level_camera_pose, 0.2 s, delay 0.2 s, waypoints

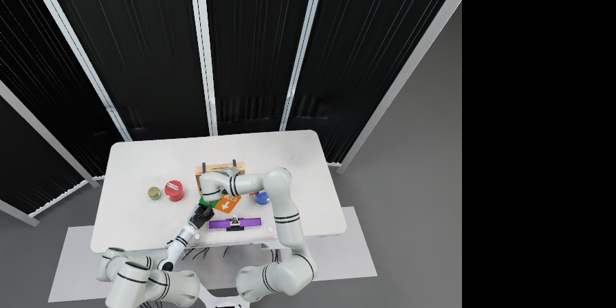R -30 1002 473, -12 90 -41, 0 41 91, 7, tips -13 100 102, -31 110 130, -29 87 77, -41 86 60, -60 81 54. L -98 1066 443, 53 -81 27, 7 36 93, 4, tips 13 98 103, 39 104 132, 36 84 80, 49 85 63, 64 81 53. Camera 1233, -1 83 55, 100 1 0
R492751368488590459500541591007t500500500i500500500m500500500r500500500l500500500 L476766361553419527507536593004t500500500i500500500m500500500r500500500l500500500

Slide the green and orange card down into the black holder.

R493751368487590459498541591000t500500499i500499499 L475767361553419527507536593000
